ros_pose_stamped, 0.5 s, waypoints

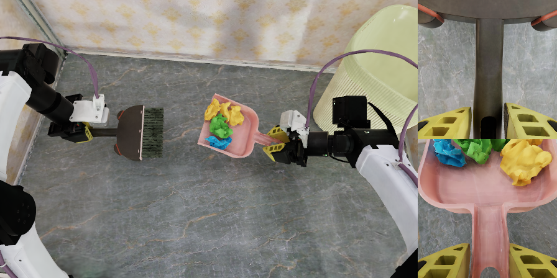R 398 -120 151, 11 88 -46, 98 -17 -8, 25. L 393 331 131, -4 -24 -97, -99 -14 8, 23. Camera 142 -1 757, 39 4 -92, 9 -100 0
right_pose: {position: {x: 0.3981, y: -0.1202, z: 0.1505}, orientation: {x: -0.664, y: -0.535, z: -0.377, w: 0.361}}
right_gripper: {position: 0.0245}
left_pose: {position: {x: 0.3933, y: 0.3311, z: 0.1311}, orientation: {x: 0.752, y: -0.648, z: 0.063, w: 0.105}}
left_gripper: {position: 0.0231}

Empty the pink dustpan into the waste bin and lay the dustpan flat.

right_pose: {position: {x: 0.4258, y: -0.1830, z: 0.2858}, orientation: {x: -0.742, y: -0.383, z: -0.482, w: 0.265}}
right_gripper: {position: 0.0000}
left_pose: {position: {x: 0.3918, y: 0.3285, z: 0.1302}, orientation: {x: 0.753, y: -0.645, z: 0.068, w: 0.111}}
left_gripper: {position: 0.0000}
